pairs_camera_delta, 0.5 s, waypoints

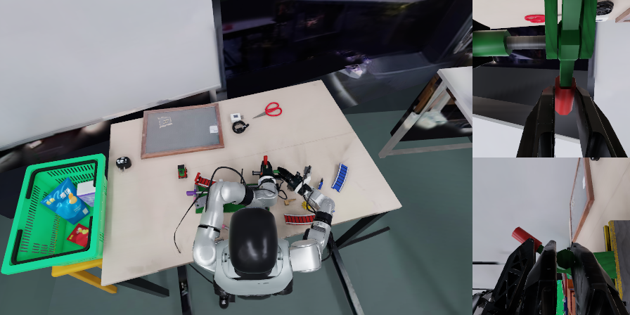R 175 52 1111, -71 -60 38, 3 51 86, 13. L 115 22 1086, 1 -64 77, -100 0 2, 15. Camera 1095, -2 -51 -86

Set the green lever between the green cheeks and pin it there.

R: position x=-7 y=+0 z=+0 rotation rx=-0.1 ry=-0.3 rz=-0.7 grip=-13 | L: position x=+0 y=+1 z=-1 rotation rx=-0.1 ry=+0.2 rz=-0.2 grip=-15
